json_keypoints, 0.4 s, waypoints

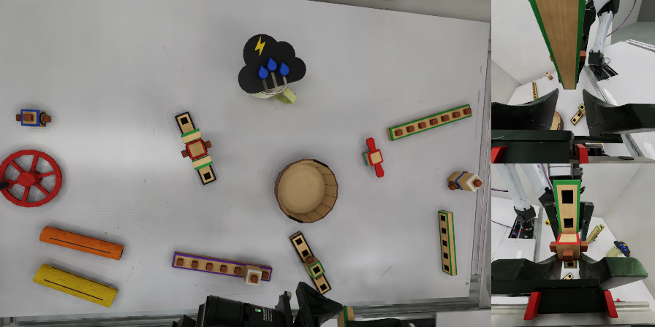R 170 -36 282, 20 98 -7, 94 -17 29, 31. L 181 -8 256, -22 -97 8, -93 19 -31, 50. Camera 449 208 702, -5 -17 -98, 4 -99 16
{"right": {"points": [146.1, -153.2, 290.7, 145.5, -31.6, 274.4, 193.8, -40.2, 289.1]}, "left": {"points": [207.6, 108.6, 246.7, 147.8, -1.2, 245.7, 213.5, -14.6, 267.3]}}

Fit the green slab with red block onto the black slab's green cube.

{"right": {"points": [146.2, -153.2, 290.5, 151.1, -32.5, 275.9, 188.3, -39.1, 287.3]}, "left": {"points": [206.5, 83.7, 242.3, 146.9, -26.5, 241.7, 214.2, -39.6, 263.4]}}
